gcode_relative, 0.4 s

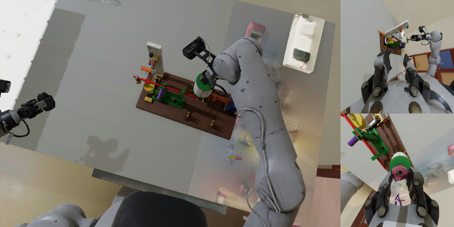R 568 -45 262, 14 21 -97, 83 -56 0, 39. L 335 439 304, 74 -63 -24, -14 -49 86, 32. Camera 242 4 1031, 21 6 -98, 26 -97 0

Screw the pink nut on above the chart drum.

T1 G91 G1 X0.1 Y-1.5 Z-8.0 A0.0 B-0.6 C-0.5 S0.0
T2 G91 G1 X0.0 Y0.0 Z0.0 A0.0 B0.0 C0.0 S32.0
